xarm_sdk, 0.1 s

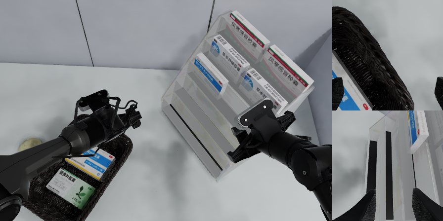R 302 -210 278, 66 28 -70, 55 -81 19, 40. L 358 115 142, 41 9 -91, 43 -90 10, 99. Camera -20 -7 897, 50 -3 -86, 1 -100 4
right.set_servo_cartesian([302.0, -210.2, 278.1, 164.7, -43.8, 44.7])
right.set_gripper_position(340)
left.set_servo_cartesian([357.9, 114.7, 142.0, 173.6, -24.0, 28.4])
left.set_gripper_position(842)

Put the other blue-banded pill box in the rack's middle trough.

right.set_gripper_position(347)
left.set_servo_cartesian([333.6, 135.8, 140.0, 176.0, -22.4, 39.1])
left.set_gripper_position(844)
